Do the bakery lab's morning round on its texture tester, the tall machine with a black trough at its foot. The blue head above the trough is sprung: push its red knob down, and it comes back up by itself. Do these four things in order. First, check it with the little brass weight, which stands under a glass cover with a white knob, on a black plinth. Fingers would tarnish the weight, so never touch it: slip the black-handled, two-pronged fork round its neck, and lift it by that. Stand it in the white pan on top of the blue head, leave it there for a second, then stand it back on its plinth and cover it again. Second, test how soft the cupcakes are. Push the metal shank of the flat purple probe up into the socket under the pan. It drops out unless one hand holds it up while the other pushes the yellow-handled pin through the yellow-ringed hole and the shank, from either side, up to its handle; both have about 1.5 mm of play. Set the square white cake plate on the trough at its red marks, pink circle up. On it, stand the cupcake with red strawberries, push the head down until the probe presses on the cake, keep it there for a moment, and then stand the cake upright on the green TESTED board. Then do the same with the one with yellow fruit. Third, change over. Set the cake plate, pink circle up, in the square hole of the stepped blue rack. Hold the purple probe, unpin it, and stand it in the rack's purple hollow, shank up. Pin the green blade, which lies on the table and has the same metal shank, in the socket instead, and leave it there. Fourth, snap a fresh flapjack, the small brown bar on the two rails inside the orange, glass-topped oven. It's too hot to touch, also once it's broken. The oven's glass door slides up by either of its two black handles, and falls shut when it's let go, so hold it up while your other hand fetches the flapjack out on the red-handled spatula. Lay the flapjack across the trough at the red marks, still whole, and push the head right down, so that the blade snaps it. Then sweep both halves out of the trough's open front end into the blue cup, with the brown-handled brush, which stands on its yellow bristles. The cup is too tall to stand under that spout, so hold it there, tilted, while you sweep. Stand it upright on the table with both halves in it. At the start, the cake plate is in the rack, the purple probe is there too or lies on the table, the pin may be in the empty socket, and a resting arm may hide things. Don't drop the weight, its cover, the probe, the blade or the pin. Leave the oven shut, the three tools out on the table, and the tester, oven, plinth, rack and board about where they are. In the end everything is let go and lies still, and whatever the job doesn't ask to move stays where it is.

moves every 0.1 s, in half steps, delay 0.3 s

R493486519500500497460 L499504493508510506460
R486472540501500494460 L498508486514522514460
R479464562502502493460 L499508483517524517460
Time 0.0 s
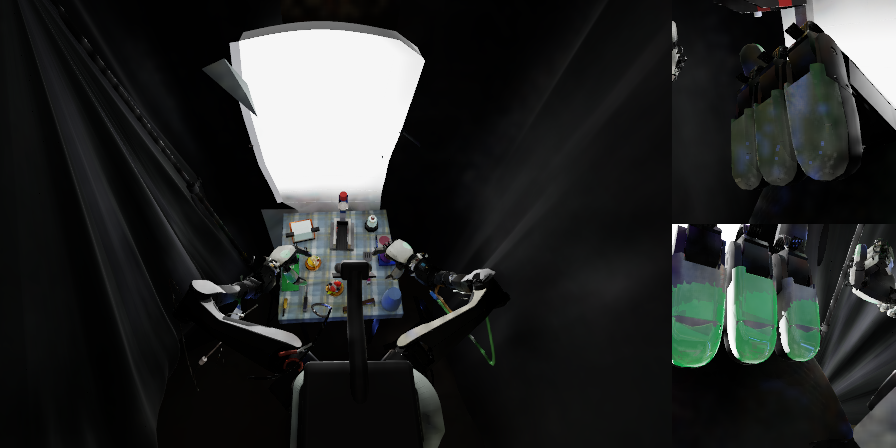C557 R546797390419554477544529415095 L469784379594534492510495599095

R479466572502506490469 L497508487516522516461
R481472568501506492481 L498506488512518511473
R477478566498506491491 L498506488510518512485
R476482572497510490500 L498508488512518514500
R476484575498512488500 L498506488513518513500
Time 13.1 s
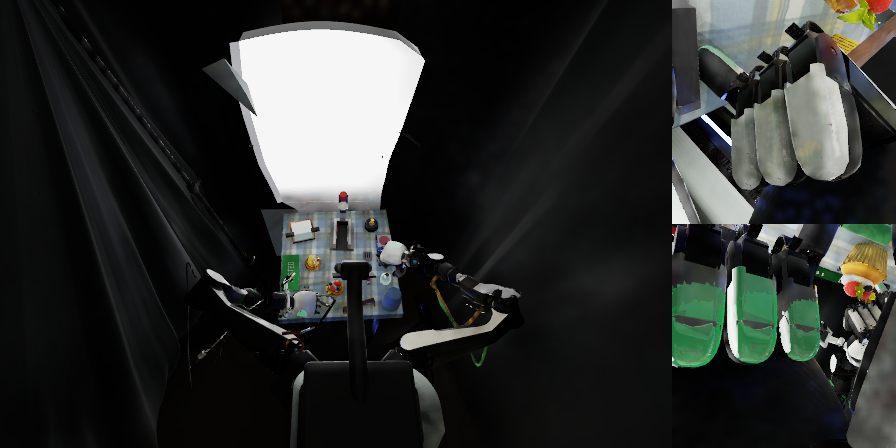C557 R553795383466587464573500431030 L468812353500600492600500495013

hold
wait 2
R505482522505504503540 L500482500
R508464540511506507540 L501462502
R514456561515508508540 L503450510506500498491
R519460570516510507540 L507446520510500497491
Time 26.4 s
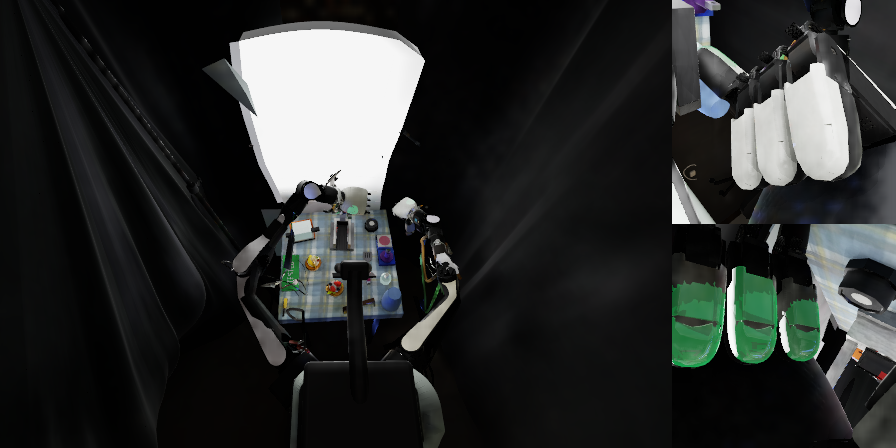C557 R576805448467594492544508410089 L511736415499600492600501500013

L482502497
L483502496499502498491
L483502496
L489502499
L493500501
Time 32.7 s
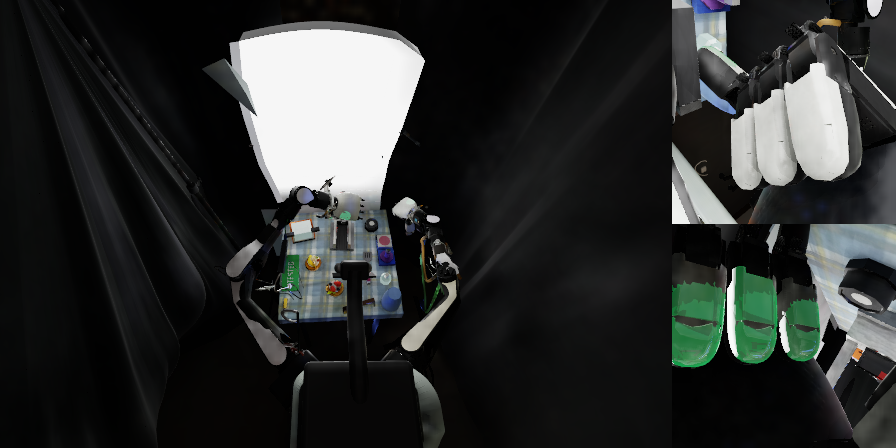C557 R576805448467594492544508410089 L506741412498600492600502496013

L565486487502496499491
L578504487503496500491
L563512489
L562524490501498502491
L566530495502496499491
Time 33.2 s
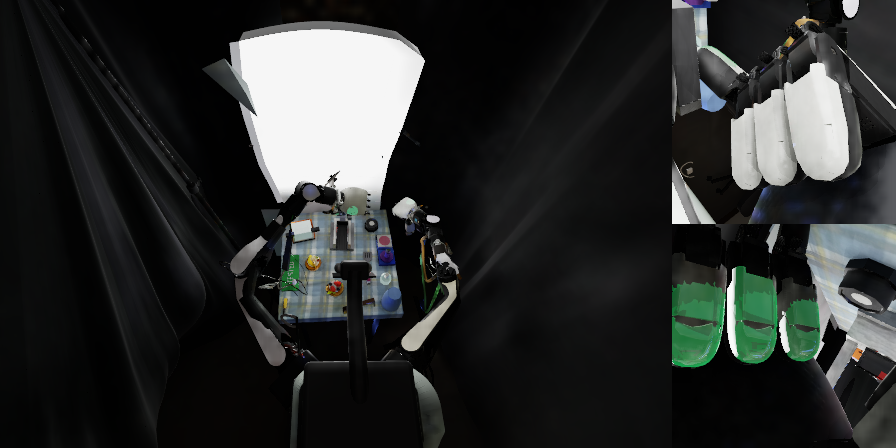C557 R576805448467594492544508410089 L512734412500600491600501501013

L553526498
L553534498501496502491
L555540504500494500491
L546532508
L546540506500496500491
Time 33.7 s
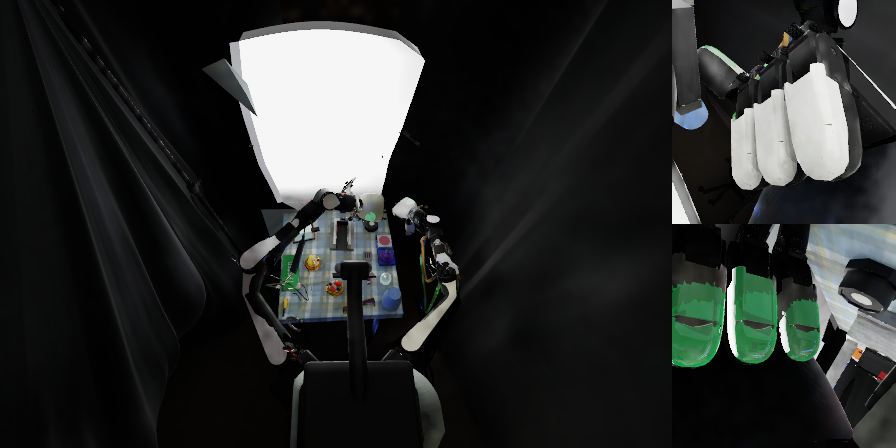C557 R576805448467594492544508410089 L526741410499600491600501504013

L547546513502492499491
L536538515503494500491
L534548513501496502491
L537554519500494500491
L531542518502494499491
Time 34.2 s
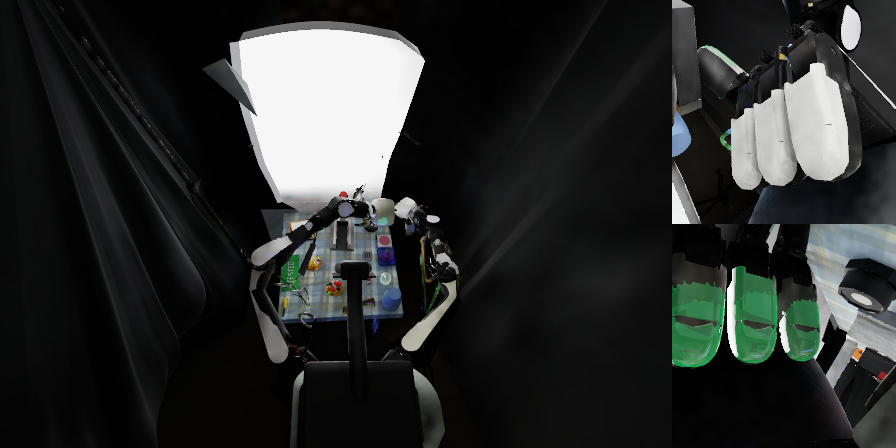C557 R576805448467594492544508410089 L536751412500600492600501509013

L525550518500494500491
L525554524502494499491
L519544523
L515552521499494498491
L516558528499494498491
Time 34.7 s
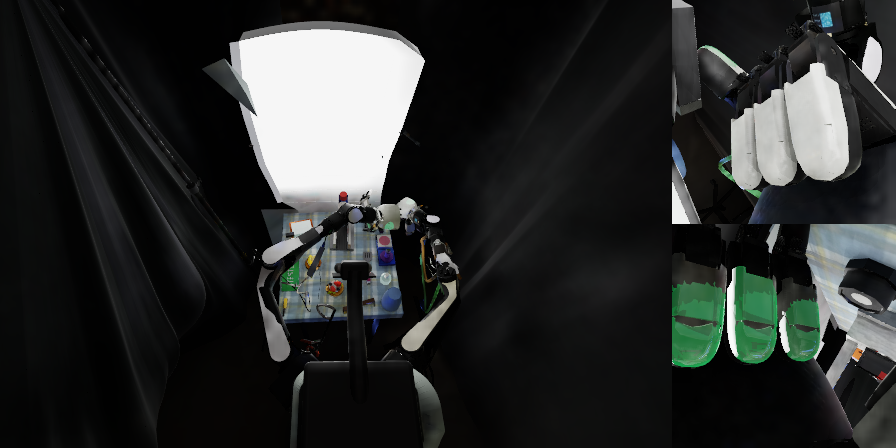C557 R576805448467594492544508410089 L543764417500600493599501514013

L512548527500494500491
L508552525498494501491
L507558530500494500491
L506546526499494498491
L501546523497494500491
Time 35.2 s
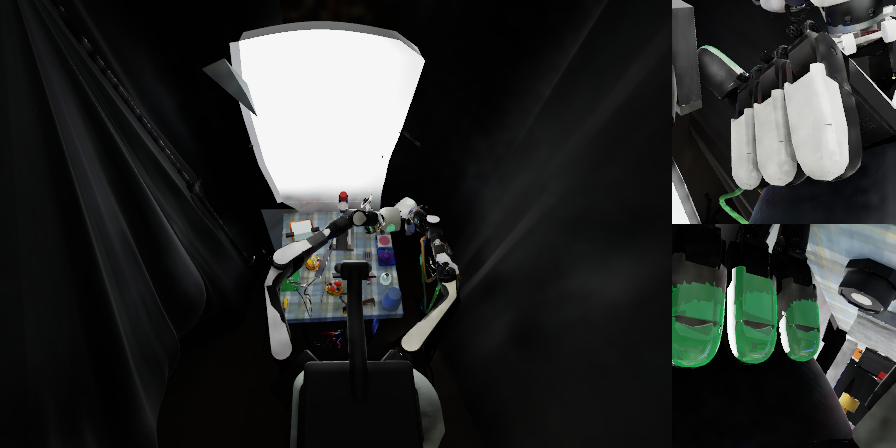C557 R576805448467594492544508410089 L546776422500600492599501517013

L501544520
L501538523
L501534517500496500491
L501520510
L502514506
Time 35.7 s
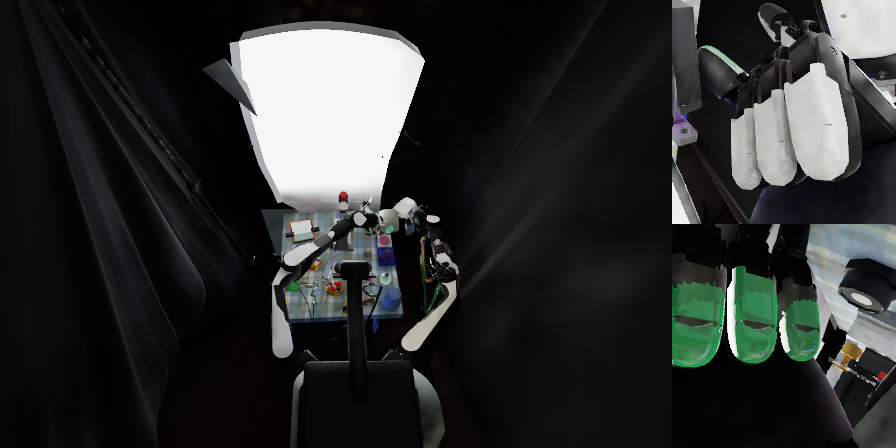C557 R576805448467594492544508410089 L546788428501600492598501520013

L501512507
L499514508
L498514507
L498514507
L499514506499498498491
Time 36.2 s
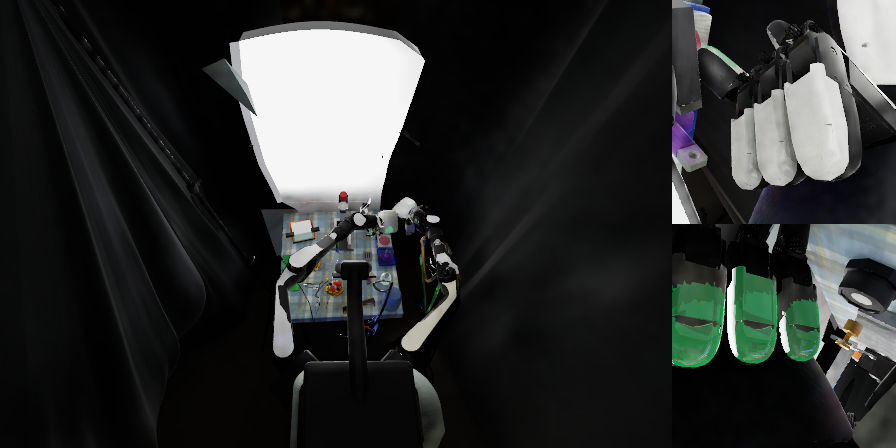C557 R576805448467594492544508410089 L546792430501600492598501521013

L499514506
L499506506
hold
hold
hold
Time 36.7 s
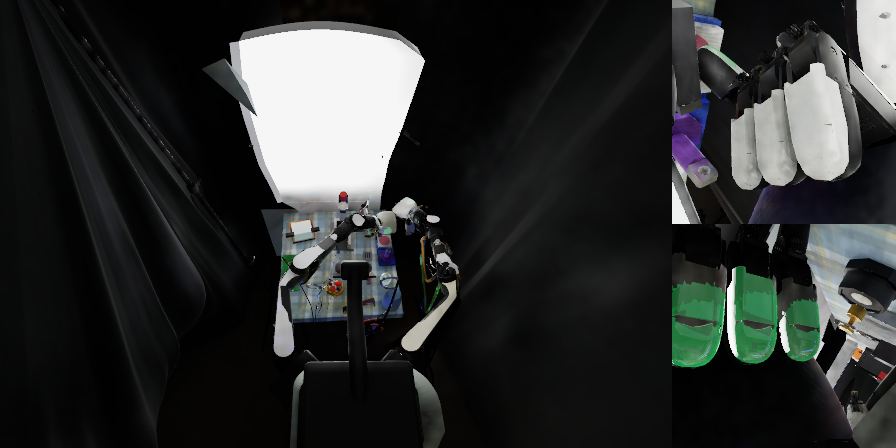C557 R576805448467594492544508410090 L545796431501600491598501522013

hold
L501506502504500502491
L501514504506500501491
L500520503
L500524497
L500516497
